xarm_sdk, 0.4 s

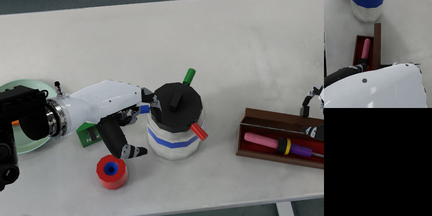R 443 -272 113, 27 60 -75, 96 -23 16, 49, tips -27 110 189, -31 180 207, -38 125 157, -59 130 148, -79 136 140. L 344 61 302, -36 -62 -70, 87 -49 -2, 51, tips 9 107 196, 10 190 202, 23 127 151, 45 133 145, 66 138 140. Camera 82 64 888, 47 -4 -88, -8 -100 0
right.set_servo_cartesian([443.4, -271.9, 113.1, 167.8, -39.6, 84.2])
right.set_gripper_position(442)
right.move_thumb(-27.0, 110.2, 188.8)
right.move_index(-30.9, 180.1, 207.2)
right.move_middle(-38.3, 124.9, 157.1)
right.move_ring(-58.6, 130.4, 148.4)
right.move_little(-79.0, 136.5, 140.3)
left.set_servo_cartesian([344.1, 61.1, 302.3, -178.6, 45.3, 61.9])
left.set_gripper_position(462)
left.move_thumb(9.3, 106.8, 196.4)
left.move_index(10.0, 189.8, 202.1)
left.move_middle(22.9, 127.1, 150.6)
left.move_ring(44.5, 132.9, 145.4)
left.move_little(65.9, 137.7, 140.3)

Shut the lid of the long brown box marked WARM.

right.set_servo_cartesian([416.1, -266.6, 99.2, 151.8, -39.6, 97.2])
right.set_gripper_position(496)
right.move_thumb(-26.9, 111.0, 188.4)
right.move_index(-30.9, 180.0, 207.2)
left.set_servo_cartesian([344.1, 61.0, 302.3, -178.7, 45.3, 61.9])
left.set_gripper_position(512)
left.move_thumb(9.3, 107.1, 196.4)
left.move_index(10.1, 189.3, 202.2)
